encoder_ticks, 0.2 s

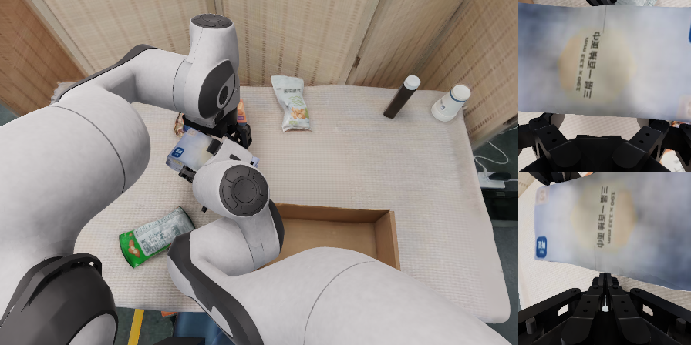R joints 7 7 32 -139 12 175 6, 473 125 195, 34 37 -86, -32 -82 -47, 1. L joints -5 26 -11 -98 3 111 141, 584 80 174, -22 2 -98, 39 92 -6, 85. Camera 232 -15 858, 38 0 -93, 2 -100 1
2126,2131,2411,462,2179,4042,2111,1,1988,2347,1918,931,2081,3316,3650,85

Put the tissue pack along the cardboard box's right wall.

2024,2036,2501,425,2463,3980,1781,0,1991,2306,1904,894,2038,3281,3587,85
